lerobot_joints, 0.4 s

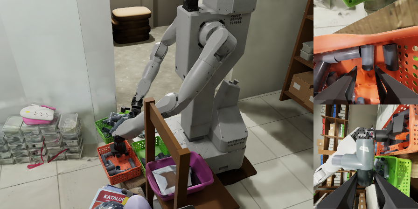R joints -14 -44 64 80 -105 -17 39, 430 -63 224, 36 93 -8, 10 -13 -99, 38. L joints 42 10 -82 -31 -2 9 40, 585 35 32, 5 -24 -97, -100 5 -7, 43. Torso joints -533. Base. Camera 792 1455 1411, -27 -78 -56, -95 32 0
{"right_j1.pos": -14.0, "right_j2.pos": -43.8, "right_j3.pos": 64.0, "right_j4.pos": 79.7, "right_j5.pos": -105.1, "right_j6.pos": -16.6, "right_j7.pos": 39.3, "right_grip.pos": 42, "left_j1.pos": 41.6, "left_j2.pos": 9.5, "left_j3.pos": -81.8, "left_j4.pos": -31.3, "left_j5.pos": -1.8, "left_j6.pos": 9.3, "left_j7.pos": 40.4, "left_grip.pos": 48, "t1.pos": -533.4, "forward.pos": 0.0, "left.pos": 0.0, "turn_left.pos": 0.0}

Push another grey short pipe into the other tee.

{"right_j1.pos": -14.0, "right_j2.pos": -43.7, "right_j3.pos": 64.0, "right_j4.pos": 79.4, "right_j5.pos": -104.9, "right_j6.pos": -16.4, "right_j7.pos": 39.6, "right_grip.pos": 0, "left_j1.pos": 41.6, "left_j2.pos": 6.8, "left_j3.pos": -82.0, "left_j4.pos": -26.0, "left_j5.pos": -1.9, "left_j6.pos": 6.8, "left_j7.pos": 39.8, "left_grip.pos": 0, "t1.pos": -533.4, "forward.pos": 0.0, "left.pos": 0.0, "turn_left.pos": 0.0}
